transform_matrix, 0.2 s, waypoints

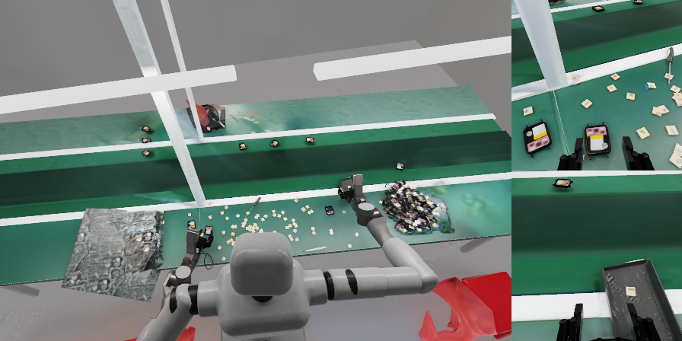R 510 -480 68, 81 -1 -58, -3 -100 -2, 51. L 352 231 57, 85 -31 -42, -34 -94 0, 46. Camera -179 17 1318, 57 -3 -82, -9 -100 -2
right matrix: 0.581 -0.029 0.814 0.510 -0.029 -0.999 -0.014 -0.480 0.814 -0.015 -0.581 0.068; gripper: 0.051
left matrix: 0.395 -0.338 0.855 0.352 -0.144 -0.941 -0.305 0.231 0.907 -0.002 -0.420 0.057; gripper: 0.046

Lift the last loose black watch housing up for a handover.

right matrix: 0.593 0.055 0.804 0.448 0.033 -0.999 0.044 -0.437 0.805 0.001 -0.594 0.046; gripper: 0.052
left matrix: 0.394 -0.338 0.855 0.352 -0.144 -0.941 -0.305 0.231 0.908 -0.003 -0.420 0.057
